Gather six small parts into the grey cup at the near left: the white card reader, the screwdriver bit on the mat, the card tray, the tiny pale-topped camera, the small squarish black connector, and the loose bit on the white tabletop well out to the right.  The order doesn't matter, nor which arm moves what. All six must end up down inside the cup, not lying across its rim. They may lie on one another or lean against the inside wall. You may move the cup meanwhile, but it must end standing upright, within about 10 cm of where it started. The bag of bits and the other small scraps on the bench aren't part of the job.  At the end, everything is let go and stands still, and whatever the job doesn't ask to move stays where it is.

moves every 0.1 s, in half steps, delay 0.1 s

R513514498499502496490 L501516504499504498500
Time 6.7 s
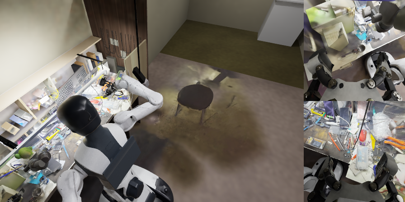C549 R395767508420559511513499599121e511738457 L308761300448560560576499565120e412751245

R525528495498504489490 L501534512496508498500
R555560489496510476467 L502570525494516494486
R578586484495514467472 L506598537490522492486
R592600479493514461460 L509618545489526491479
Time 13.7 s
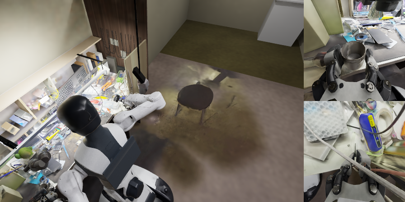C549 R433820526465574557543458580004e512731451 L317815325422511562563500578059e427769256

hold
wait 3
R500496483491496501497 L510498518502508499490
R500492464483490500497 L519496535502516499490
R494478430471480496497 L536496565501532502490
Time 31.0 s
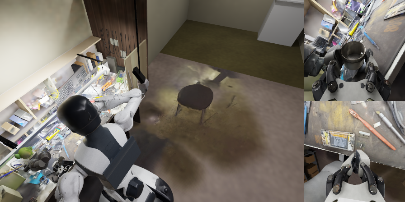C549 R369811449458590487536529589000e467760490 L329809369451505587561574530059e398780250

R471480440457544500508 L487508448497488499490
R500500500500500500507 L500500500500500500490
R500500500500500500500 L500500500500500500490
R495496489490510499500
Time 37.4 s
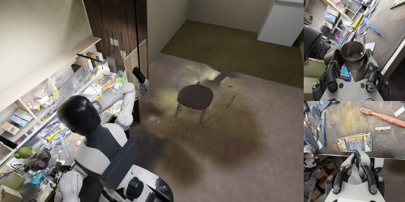C549 R362810437456589486559540570002e454744491 L328810362446506584559574533059e403774248

R481482443470532506499
R476484439466536503499e470482498
R478488435461540500499e462474497
R479490437459542494499
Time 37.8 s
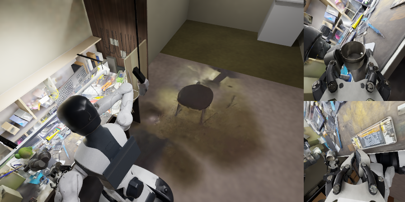C549 R357806425448583478572556540002e449744491 L328810362446506584559574533059e403774248

R480494434456542489499
R478494428454544485499
R475494427451546485499
R476496425451546480499
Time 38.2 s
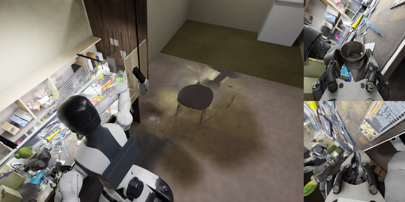C549 R353804411446578469583555494002e439742490 L328810362446506584559574533059e403774248

R477498424448546477499
R476498417449544474499
R474498414449544471499
R465500398457542469499e397568458
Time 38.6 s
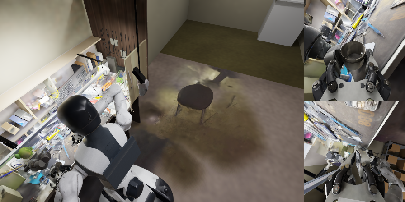C549 R348803395446574459580530448002e425747487 L328810362446506584559574533059e403774248

R461504384464538469499e383584437
R462508376477526472499
R463512385491516480499
R469508415498508487499e421538418
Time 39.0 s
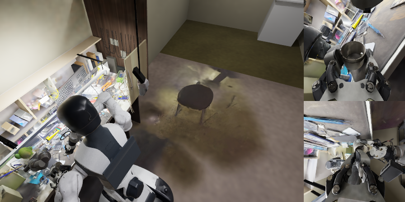C549 R340804374451576458567502426002e405758475 L328810362446506584559574533059e403774248

R481504440501504490499e451544439
R490502471499504496499
R496498486
R496498498
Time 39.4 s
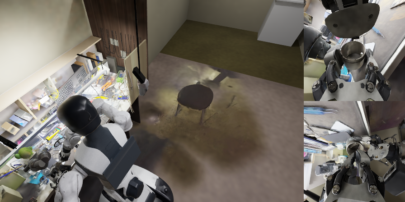C549 R337805364454579459565499424002e395762464 L328810362446506584559574533059e403774248

hold
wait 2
R490508492
R481520486
R480524485e495546479
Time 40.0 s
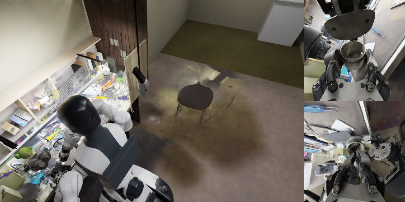C549 R335806363453579460565499424002e394764463 L328810362446506584559574533059e403774248

R484522487e498556479
R494514487496500498520
R498506494496500498520
R499500498497500499515
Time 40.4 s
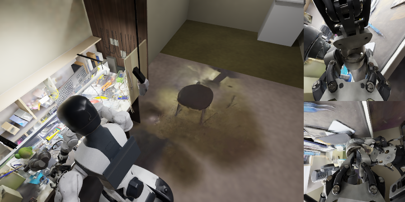C549 R332810361454579459565499424012e393770460 L328810362446506584559574533059e403774248

hold
hold
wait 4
R511490505
R521478510
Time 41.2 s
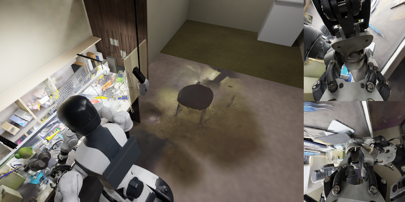C549 R332809361454578459565498424020e394771460 L328810362446506584559574533059e403774248

R514478549505500497487
R504484584508502494487e536514539
R464508601514516486485e519514518
R442532592517526474493
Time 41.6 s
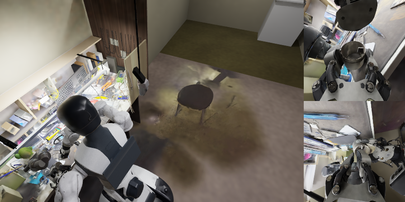C549 R334807373457582463563499423004e397770465 L328810362446506584559574533059e403774248

R424542587519530471500
R419544584520530469500
R428554568516536470500
R438558554512542475500
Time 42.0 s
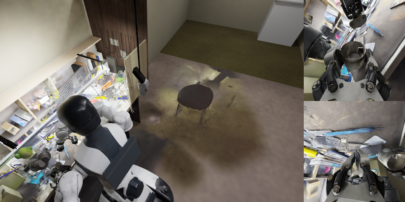C549 R320816390469593482545498411000e393768460 L328810362446506584559574533059e403774248

R463550527508532483500
R481536511504522492500
R494518502502512496500
R498508501
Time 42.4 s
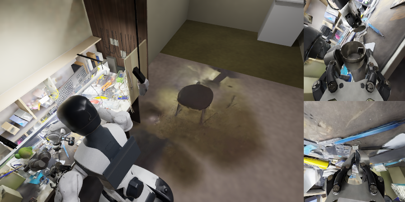C549 R313824396477597491526498403000e388767453 L328810362446506584559574533059e403774248

hold
hold
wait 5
R496506498 L501502497504500492490
R493512497502500499500 L501502497509500484490
